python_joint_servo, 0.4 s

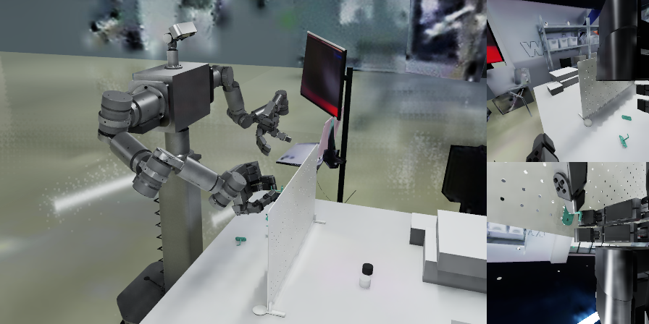R joints 165 -62 -27 63 -159 -57 -55, 465 -141 331, 98 15 14, 21 -79 -58, 13, tips -109 -57 137, -101 -70 134, -77 -84 132, -51 -80 42, -35 -101 42. L joints -92 -60 -142 82 -97 -146 -18, 338 444 340, 92 0 -39, 14 -94 32, 168, tips -105 4 160, -204 187 112, -182 211 113, -47 84 41, -29 104 40. Camera 898 -1679 1015, -32 88 -34, 94 34 0
right.servo_j([2.886, -1.084, -0.471, 1.103, -2.782, -1.000, -0.962])
right.gripper.move(0.013)
right.move_thumb(-0.109, -0.057, 0.137)
right.move_index(-0.101, -0.070, 0.134)
right.move_middle(-0.077, -0.084, 0.132)
right.move_ring(-0.051, -0.080, 0.042)
right.move_little(-0.035, -0.101, 0.042)
left.servo_j([-1.606, -1.039, -2.486, 1.426, -1.697, -2.541, -0.309])
left.gripper.move(0.168)
left.move_thumb(-0.105, 0.004, 0.160)
left.move_index(-0.204, 0.187, 0.112)
left.move_middle(-0.182, 0.211, 0.113)
left.move_ring(-0.047, 0.084, 0.041)
left.move_little(-0.029, 0.104, 0.040)

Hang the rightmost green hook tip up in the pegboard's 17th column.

right.servo_j([2.883, -1.094, -0.470, 1.082, -2.780, -1.012, -0.955])
right.gripper.move(0.011)
right.move_little(-0.035, -0.101, 0.041)
left.move_ring(-0.047, 0.084, 0.040)
left.move_little(-0.029, 0.104, 0.039)
